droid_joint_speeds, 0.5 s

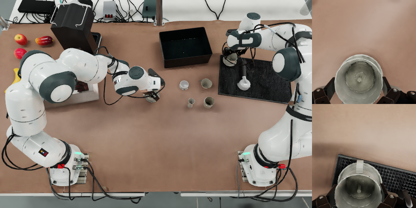R joints 1 33 4 -105 -1 139 0, 640 -471 48, 0 1 -100, 9 -100 -1, 77. L joints -33 27 -15 -127 30 166 -27, 377 59 36, 16 -18 -97, -74 -67 0, 82. Camera -191 18 1187, 40 1 -92, 0 -100 -1

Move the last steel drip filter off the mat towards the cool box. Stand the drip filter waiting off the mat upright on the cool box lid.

[0.00, -0.03, 0.00, -0.01, 0.00, -0.01, 0.00, 0.59, 0.04, -0.03, -0.04, -0.01, -0.03, -0.02, 0.03, 0.60]
